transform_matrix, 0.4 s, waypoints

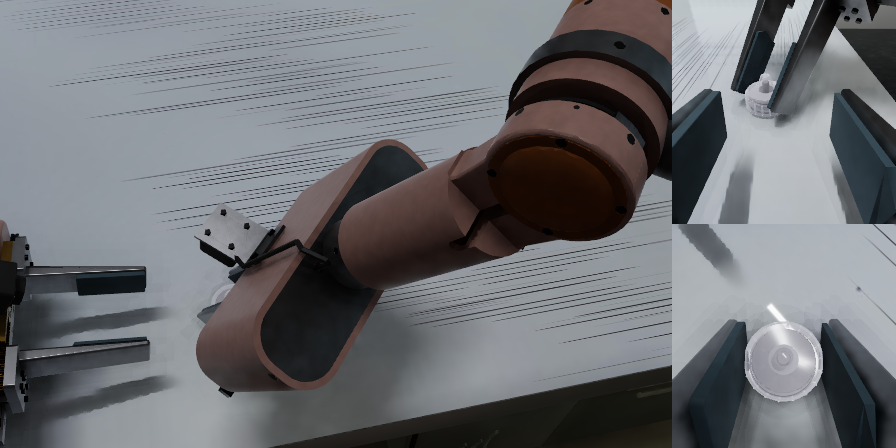R 446 72 18, 38 44 -81, 76 -65 0, 29. L 437 139 39, 0 -98 -22, -100 0 0, 44. Camera 209 49 433, 56 -12 -82, -20 -98 0
right matrix: 0.526 0.763 0.375 0.446 0.622 -0.646 0.443 0.072 0.580 0.001 -0.814 0.018; gripper: 0.029
left matrix: 0.003 -1.000 -0.004 0.437 -0.217 0.003 -0.976 0.139 0.976 0.004 -0.217 0.039; gripper: 0.044

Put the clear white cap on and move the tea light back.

right matrix: 0.529 0.765 0.368 0.536 0.629 -0.644 0.435 0.036 0.570 0.002 -0.822 0.018; gripper: 0.022
left matrix: 0.003 -1.000 -0.004 0.437 -0.217 0.003 -0.976 0.139 0.976 0.003 -0.217 0.039; gripper: 0.043
